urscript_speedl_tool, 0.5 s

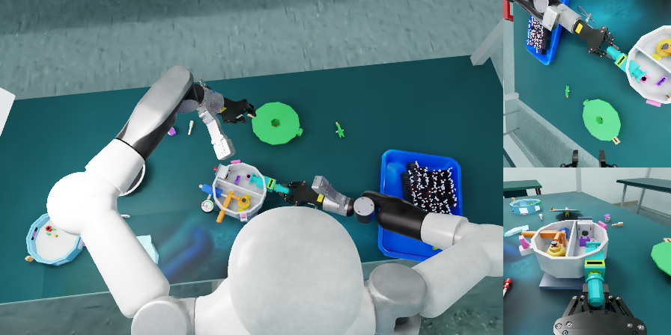R 93 1174 372, -89 28 35, 37 0 93, 22. L -26 961 529, 57 80 18, -77 59 -23, 32. Camera 1260, -1 93 36, 100 1 0

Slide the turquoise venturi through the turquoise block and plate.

speedl(in_tool([0.005, 0.000, 0.020, 0.00, 0.00, 0.00]), a=5) # right
rq_move(255) # right
speedl(in_tool([0.000, 0.000, 0.000, 0.00, 0.00, 0.00]), a=5) # left
rq_move(135) # left
